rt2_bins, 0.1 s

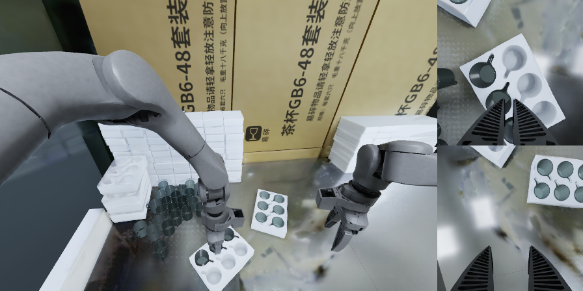R 389 -359 182, 1 0 -100, 98 -21 1, 74. L 398 38 74, 0 0 -100, -98 -20 0, 17. Base. Camera 51 24 778, 84 1 -55, 1 -100 0

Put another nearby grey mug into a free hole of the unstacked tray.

0 128 128 128 128 128 128 97 129 128 133 128 127 127 217 128 128 128
